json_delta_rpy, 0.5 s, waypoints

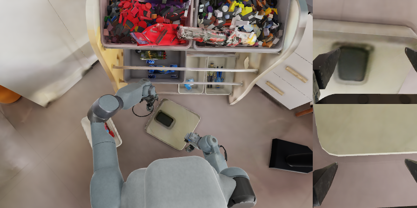R 225 -189 69, 15 19 -97, 80 -60 0, 93. L 493 25 116, -11 -19 -98, 87 -49 0, 88. Camera 102 48 1452, 29 -3 -96, -9 -100 0

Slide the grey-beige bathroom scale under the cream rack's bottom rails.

{"right": {"position": {"x": 10.9, "y": -13.3, "z": -17.6}, "rotation": {"roll": -0.3, "pitch": 0.1, "yaw": 0.0}}, "left": {"position": {"x": 0.0, "y": -0.1, "z": 0.0}}}
